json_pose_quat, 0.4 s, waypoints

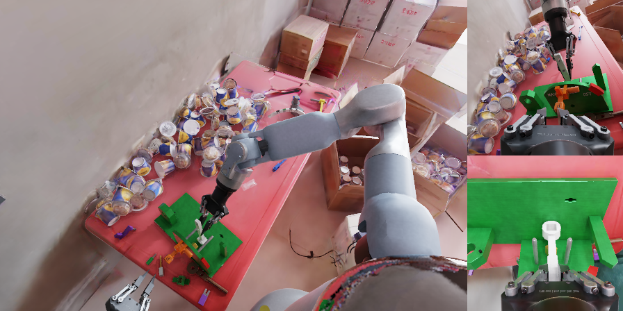R 408 -134 107, 9 68 -73, -99 13 0, 16. L 411 49 198, 29 -81 -51, -90 -6 -43, 19. Camera 149 61 906, 34 -50 -80, -82 -57 0
{"right": {"position": [0.408, -0.134, 0.107], "rotation": [0.276, -0.613, 0.700, 0.241], "gripper": 0.016}, "left": {"position": [0.411, 0.049, 0.198], "rotation": [0.171, 0.559, -0.664, 0.466], "gripper": 0.019}}

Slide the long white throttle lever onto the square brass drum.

{"right": {"position": [0.398, -0.130, 0.115], "rotation": [0.309, -0.627, 0.686, 0.204], "gripper": 0.000}, "left": {"position": [0.411, 0.049, 0.197]}}
